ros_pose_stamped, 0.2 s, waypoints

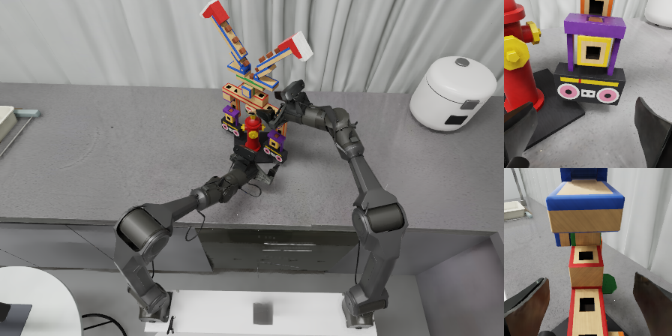R 490 -25 258, 57 77 -27, 80 -60 0, 84. L 409 -16 80, 74 -55 -38, -58 -81 3, 99. Camera -145 11 870, 55 1 -83, 3 -100 0
right_pose: {position: {x: 0.4895, y: -0.0250, z: 0.2579}, orientation: {x: -0.713, y: -0.358, z: -0.538, w: 0.272}}
right_gripper: {position: 0.0835}
left_pose: {position: {x: 0.4091, y: -0.0156, z: 0.0800}, orientation: {x: 0.794, y: -0.245, z: 0.526, w: 0.183}}
left_gripper: {position: 0.0994}

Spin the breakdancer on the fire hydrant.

right_pose: {position: {x: 0.4774, y: -0.0412, z: 0.2626}, orientation: {x: -0.713, y: -0.358, z: -0.537, w: 0.273}}
right_gripper: {position: 0.0847}
left_pose: {position: {x: 0.4064, y: -0.0157, z: 0.0759}, orientation: {x: 0.798, y: -0.248, z: 0.519, w: 0.181}}
left_gripper: {position: 0.0997}
